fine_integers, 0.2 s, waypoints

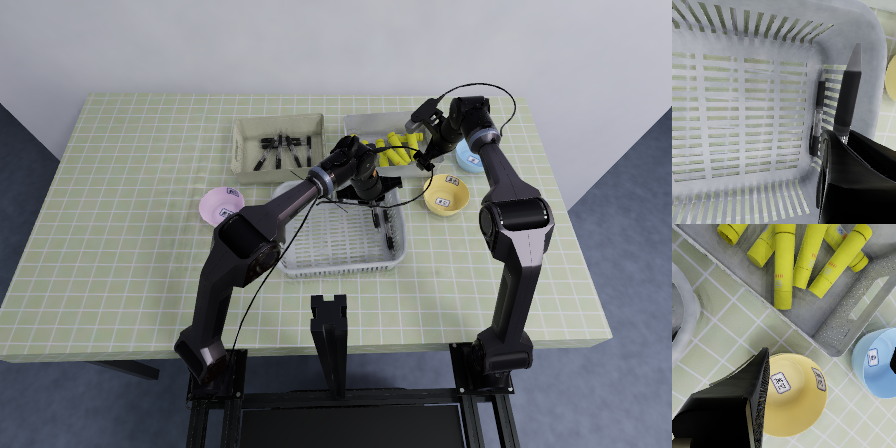R 488 -222 136, 32 4 -95, 67 -72 19, 99. L 350 -61 122, 15 -21 -97, 11 -97 23, 9. Camera -138 14 894, 48 2 -87, 0 -100 -2
48777,-22185,13550,27960,11412,4851,9889,35012,-6140,12219,29092,1807,1976,900

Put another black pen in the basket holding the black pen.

48794,-22175,13516,27959,11409,4868,9979,34940,-6064,12445,29042,1814,2005,59
